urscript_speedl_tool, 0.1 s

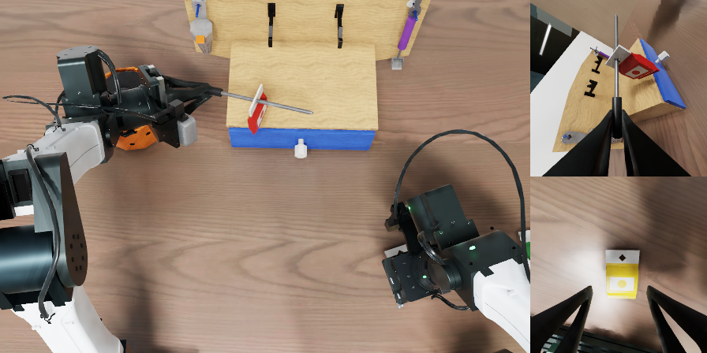R 215 871 167, -8 99 15, 95 3 32, 70. L -109 766 428, 89 25 39, 0 85 -53, 13. Camera 915, -2 94 35, 100 2 0

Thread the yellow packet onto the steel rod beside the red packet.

speedl(in_tool([0.004, 0.003, 0.001, 0.00, 0.00, 0.00]), a=5) # right
rq_move(60) # right
speedl(in_tool([0.000, 0.000, 0.000, 0.00, 0.00, 0.00]), a=5) # left
rq_move(255) # left
